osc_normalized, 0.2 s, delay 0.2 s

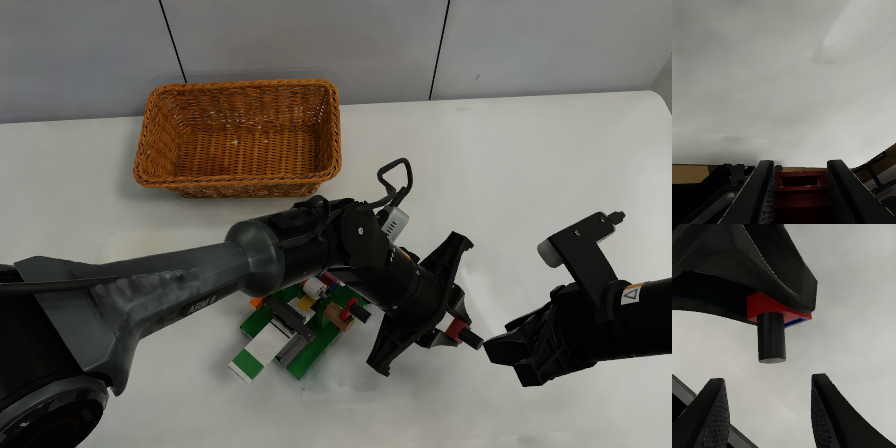R 163 -174 163, 20 54 -82, 52 -76 -38, 35. L 200 -132 114, -13 -60 -79, 69 -63 36, 22. Camera -1 15 684, 52 -4 -85, -9 -100 0

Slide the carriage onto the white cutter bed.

[0.010, 0.041, -0.071, -0.002, 0.003, 0.001, 0.29, 0.000, 0.000, 0.000, 0.000, 0.000, 0.000, 1.00]
